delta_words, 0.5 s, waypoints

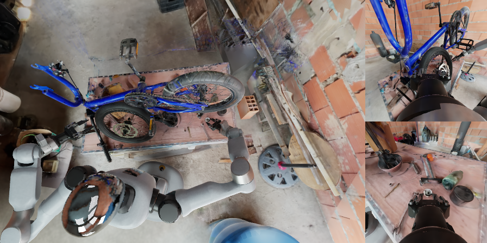R 188 1256 373, -45 71 54, 78 0 63, 39. L -537 934 262, 65 42 63, 70 0 -72, 49. Camera 1269, -1 96 28, 100 1 0

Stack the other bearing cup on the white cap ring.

R right 1 down 1 near 4 open 13 L right 0 open 1
